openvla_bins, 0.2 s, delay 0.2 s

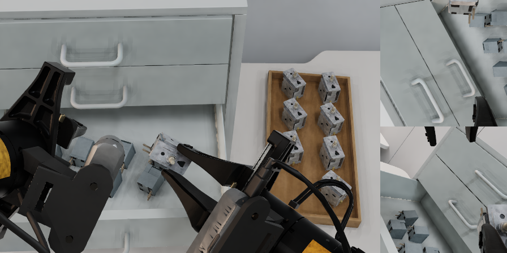R -7 39 580, -74 -52 43, 51 -85 -14, 22. L -117 18 554, 27 -8 96, -43 88 19, 32. Camera 765, 1 -60 -80

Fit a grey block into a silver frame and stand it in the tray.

142 123 141 116 135 141 0 125 127 133 121 126 110 84
